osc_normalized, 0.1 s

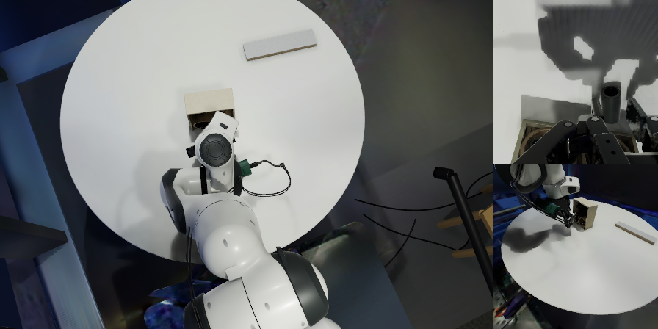R 587 -27 25, 36 -2 -93, 5 100 0, 29. Camera 203 19 1212, 23 -10 -97, -38 -92 0

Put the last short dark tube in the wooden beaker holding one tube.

[0.000, 0.000, 0.000, 0.000, 0.000, 0.000, 0.95]
